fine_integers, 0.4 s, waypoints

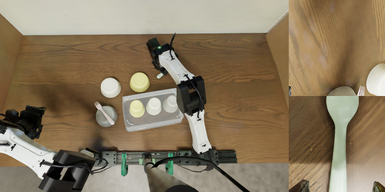R 485 -107 56, 21 -25 -94, -74 -67 2, 50. L 175 448 214, 51 2 -86, 83 -29 48, 78. Camera 33 15 910, 32 0 -95, -1 -100 0
48487,-10747,5647,27073,-11910,4510,4985,17478,44834,21414,22277,16590,6279,7844

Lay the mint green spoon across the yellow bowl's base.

48492,-11125,951,26807,-12370,4315,5080,17500,44821,21411,22277,16589,6272,7962
